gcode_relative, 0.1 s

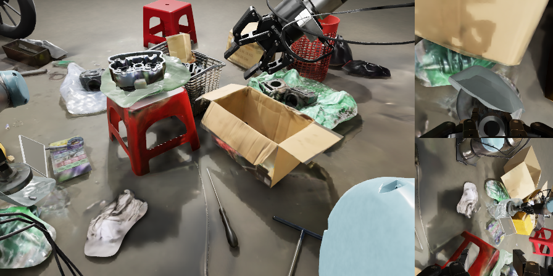R 415 -41 497, 0 71 -71, 0 71 71, 60. L 365 617 194, -1 0 -100, 50 87 -1, 34. Camera -123 -3 759, 75 4 -66, 5 -100 1

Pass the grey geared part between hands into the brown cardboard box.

T1 G91 G1 X0.0 Y0.0 Z0.0 A0.0 B0.0 C0.0 S60.0
T2 G91 G1 X-1.8 Y-4.8 Z3.4 A-0.8 B0.1 C0.7 S0.0
